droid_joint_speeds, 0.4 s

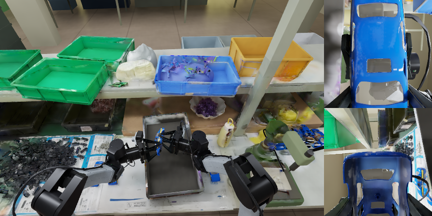R joints 24 106 50 55 -44 90, 387 -14 209, 38 93 -2, -2 -1 -100, 52. L joints -26 101 44 56 49 -90, 340 5 210, 26 -96 -1, 2 -1 100, 52. Camera -80 -21 890, 70 0 -71, -3 -100 -3

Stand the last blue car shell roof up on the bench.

[0.00, 0.00, 0.00, 0.01, 0.00, 0.00, 0.13, 0.00, 0.00, 0.00, 0.00, 0.00, 0.00, 0.89]
